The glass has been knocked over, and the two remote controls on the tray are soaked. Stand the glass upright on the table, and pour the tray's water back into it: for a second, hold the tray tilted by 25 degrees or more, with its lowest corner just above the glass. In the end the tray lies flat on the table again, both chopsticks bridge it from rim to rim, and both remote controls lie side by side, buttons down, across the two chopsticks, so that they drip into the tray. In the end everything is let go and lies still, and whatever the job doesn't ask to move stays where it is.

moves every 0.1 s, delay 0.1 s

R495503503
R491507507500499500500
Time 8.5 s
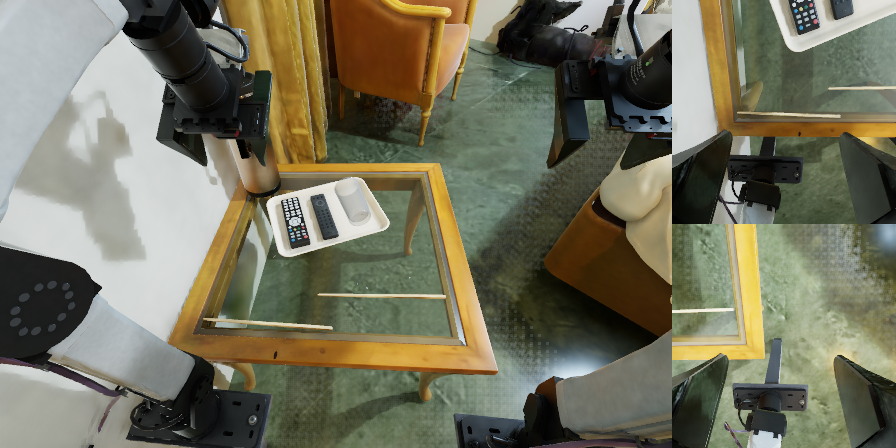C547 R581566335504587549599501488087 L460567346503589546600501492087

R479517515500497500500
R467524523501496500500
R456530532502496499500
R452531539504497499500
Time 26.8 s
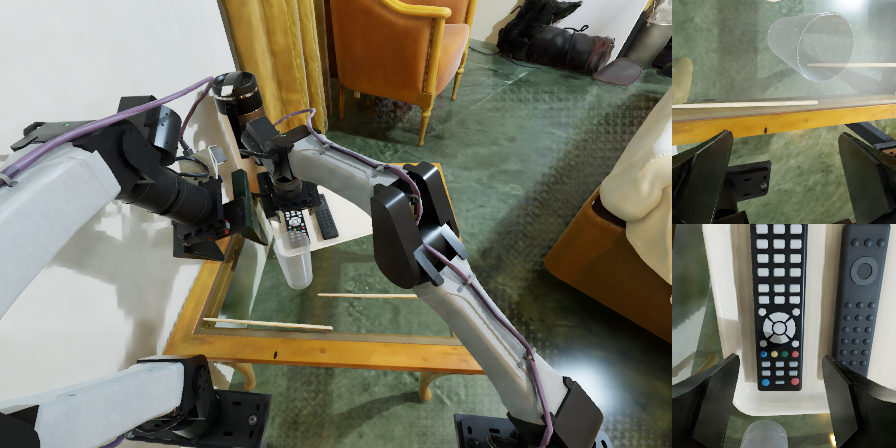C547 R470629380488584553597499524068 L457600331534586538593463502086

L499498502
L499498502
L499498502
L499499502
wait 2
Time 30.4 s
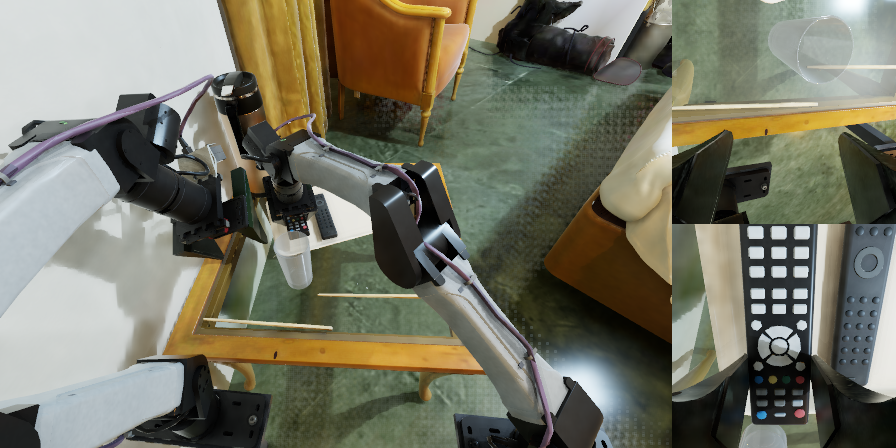C547 R471631378489586550597499524048 L457599332533586539593463502086

R533425493500507524490 L509495514499500492500
R529422496502511536490 L521490529497499483486
R516421503506514545490 L532485540496499474486
R508427502506514550490 L543482549494499465491
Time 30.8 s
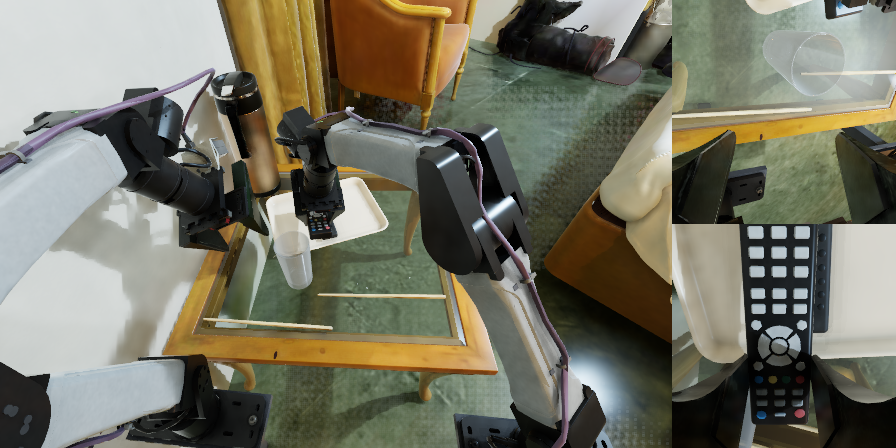C547 R486624371482589543598513514048 L459599338538585536591458504077

R503430502506514552490 L549480552493498459500
R502430502506513553490 L554482549492498454500
R502426503506513554490 L556481546492498451500
R504422503507513554490 L557480543492498450500
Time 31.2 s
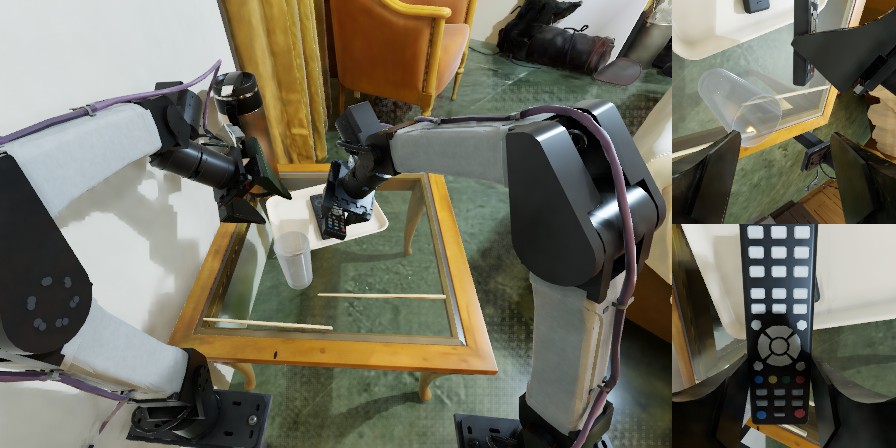C547 R495619366459580544587549492048 L471597355563571532571431511072

R505419502508513554490 L557480541492499449500
R506417500509513554490 L558484534491501451500
R508416499510512553490 L559485528490503454500
R510415499511512552490 L553483519493504462500
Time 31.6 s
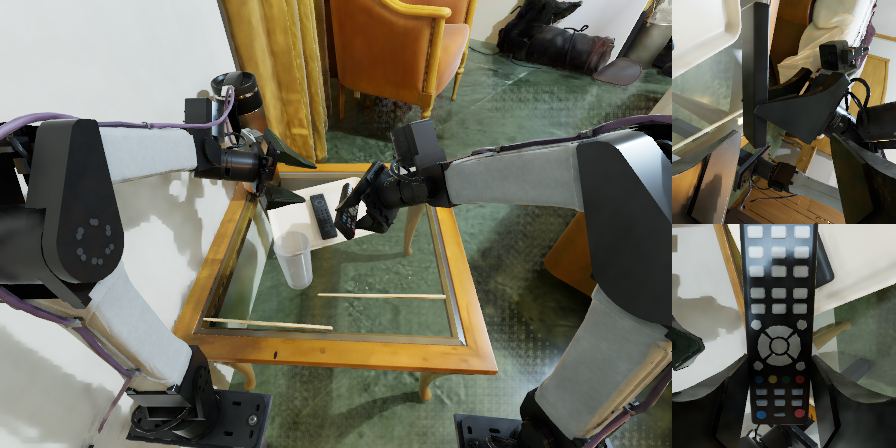C547 R501613362440561552555578472048 L486596370586540533535409521072

R512414499511511550490 L546479512496504470500
R510416500513509544490 L534479502498504479500
R508419500514507538490 L522483495499503487500
R504425501516503527490 L512490491499503492500
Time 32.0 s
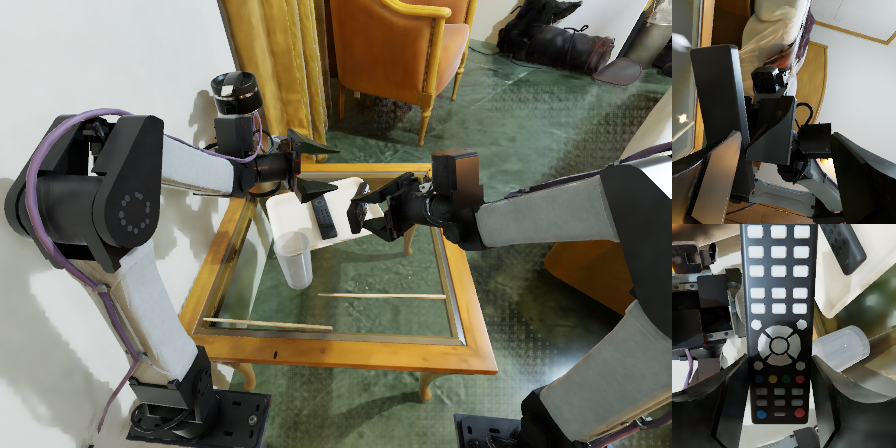C547 R506607360432539563516591461048 L498593376593518532510404524072

R502431501517500519490 L508499490497503495500
R501438502517499513490 L507504489496503497500
R501445500516498510490 L507507489495504498500
R501452499515498507490 L506508488495504499500
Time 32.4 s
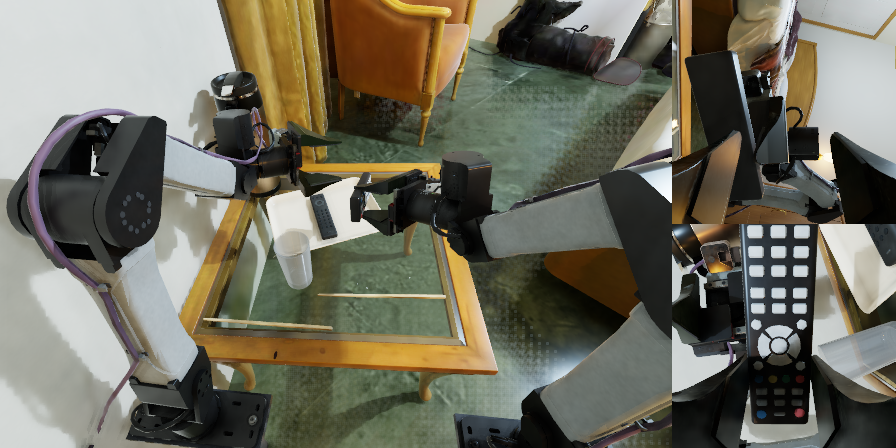C547 R507600361430527566501593462048 L499589377594513533506403522072

R501455498515498506490 L506509488495504499500
R502456498515498505490 L505508489496504499500
R501461498513499504490 L503505493497503499500
R501471499510499503490 L501502497
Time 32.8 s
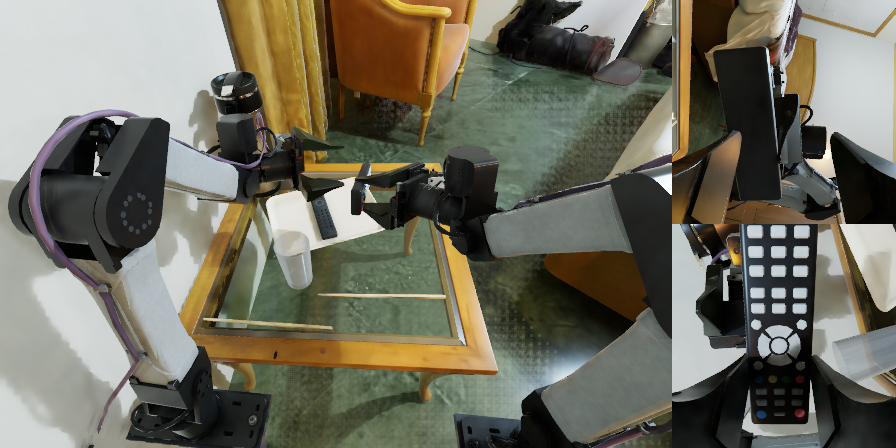C547 R507594361429520567497595468048 L500591374594513530506403525072

R499485500506499502490
R499496502
R500500503
R500502503
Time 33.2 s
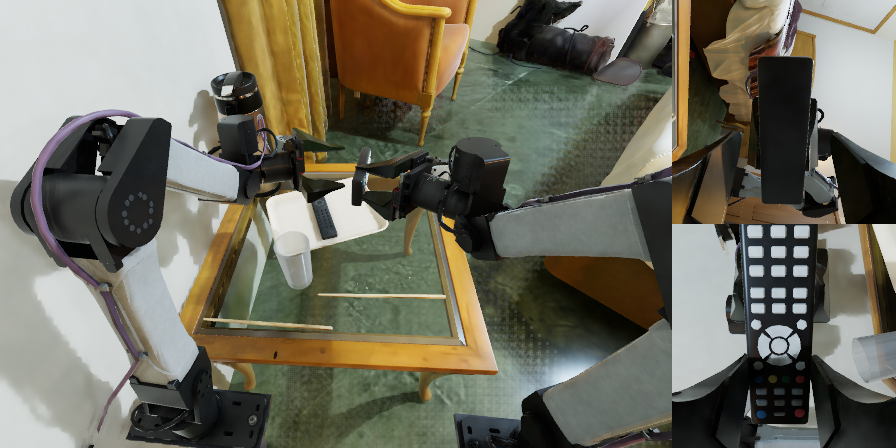C547 R507588360428513568495597476048 L501591374595513529505404526072

R500503503
R500503503
R500502503
R500502502
R500502502
R500502502
R500502502
R500502502
hold
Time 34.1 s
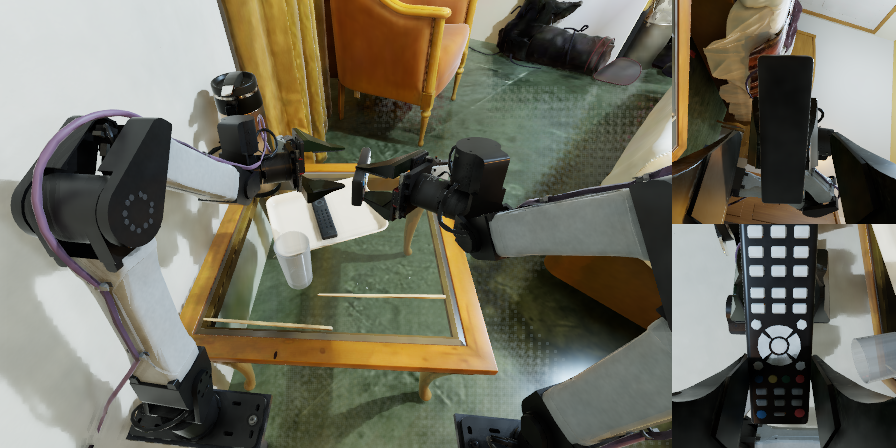C547 R507588360428514568495597476048 L501591374595513529505404526072

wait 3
L503500499
L506500498501499500500
L514500496
L521498495502498500500
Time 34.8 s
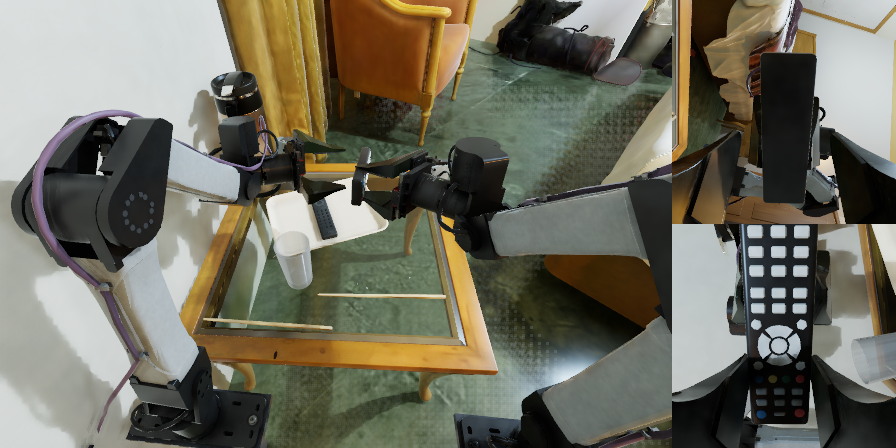C547 R507588361428514568495597476048 L501592373595513528506404526072

L524496497503497499500
L522494499503496499500
L515493503503495499500
L509493506503495500500
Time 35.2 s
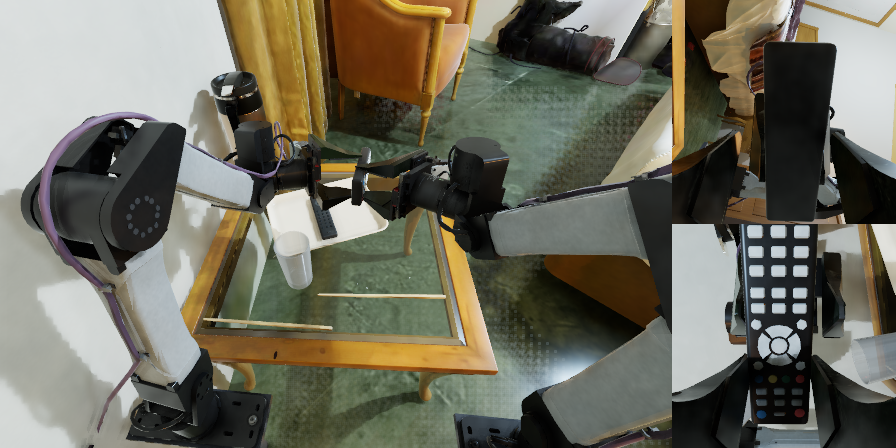C547 R507588361428514568495597476048 L509593369596513526506404526072

L503494507502495500500
L501495507502496500500
L500494506502497500500
L500494505502497500500
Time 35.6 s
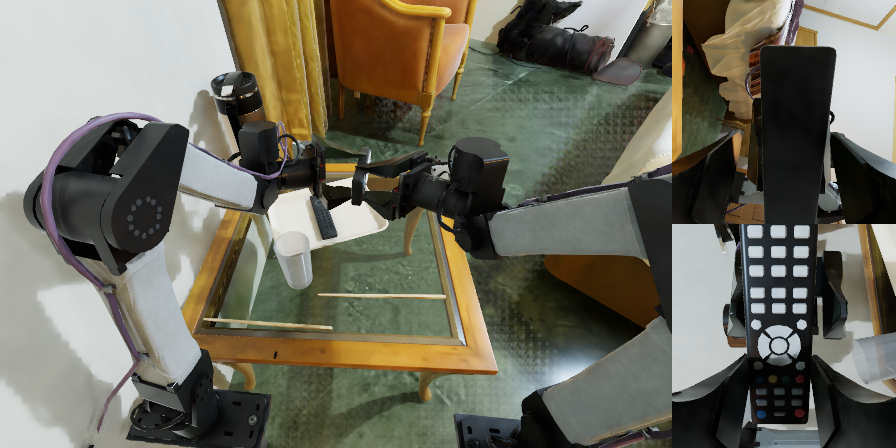C547 R507588361428514568495597476048 L510593369595513527506404526072

L501494505502497500500
L501494504502497499500
L501494503502498499460
L501494501502499499460
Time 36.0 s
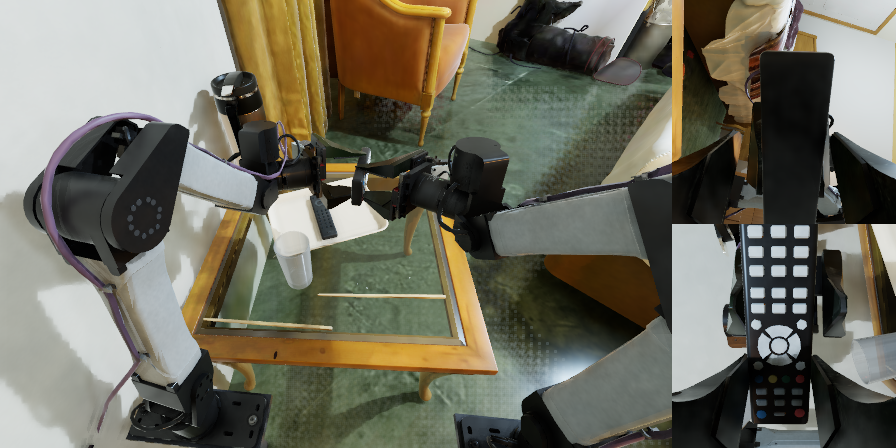C547 R507588361428514568495597476048 L510592370595513529505404526065

L500495500502500500473
R500497500 L500497499501501500482
R500497500 L500497499501500500482
R500497500 L500497499501501500482
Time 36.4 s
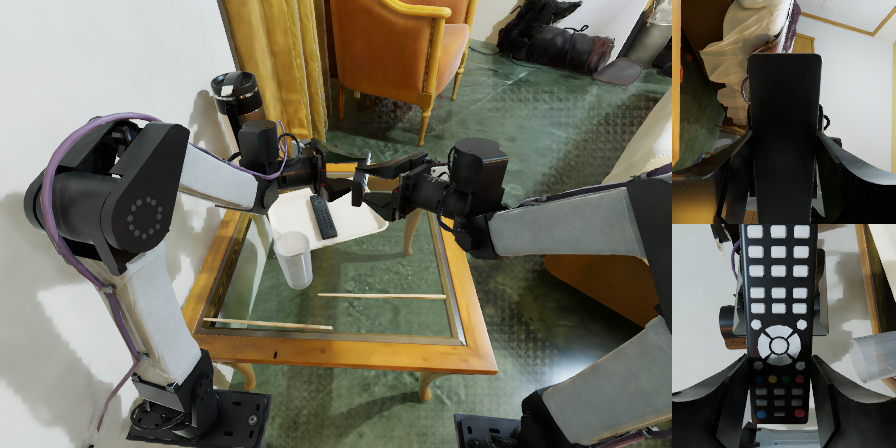C547 R507589361427515567496597474048 L510592371595512530504403526048

R500497500501500500525 L500497499
R500497500501500500525 L500497499
R500498500501500500520 L500497500
L500497500
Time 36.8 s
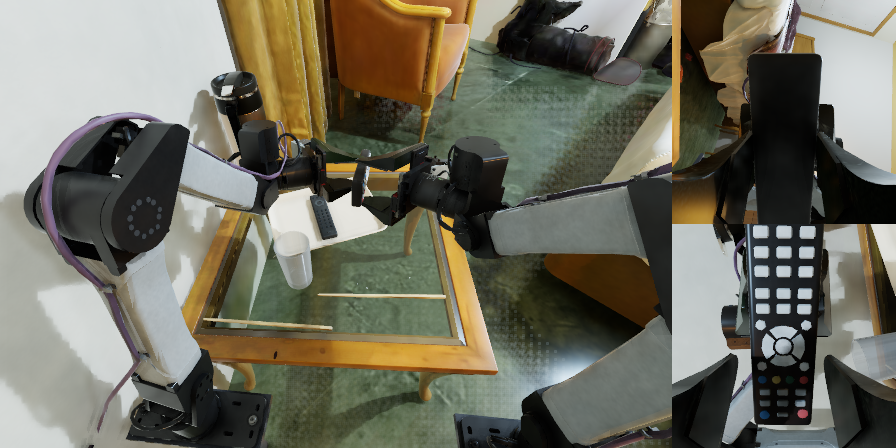C547 R507588361427514567496597475071 L510592371595512530504403526048

R500502499 L500497500
R500502499 L500497500
R500502499 L500497500
R503502498 L497497501
